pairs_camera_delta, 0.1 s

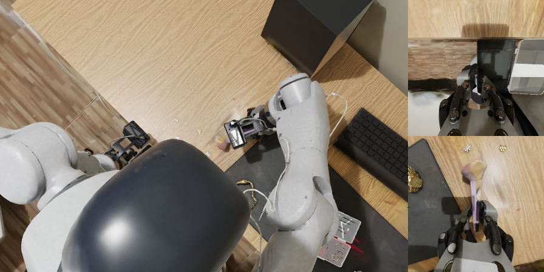R 113 -11 1278, -45 32 83, -36 -92 16, 18. L -200 69 1287, 26 -10 96, 71 69 -12, 1. Camera 1275, 0 -17 -99

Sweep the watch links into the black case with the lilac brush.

R: position x=-3 y=+0 z=-16 rotation rx=+0.8 ry=-0.1 rz=-0.1 grip=-18 | L: position x=+1 y=-1 z=+1 rotation rx=+0.0 ry=-0.1 rz=-0.2 grip=-1
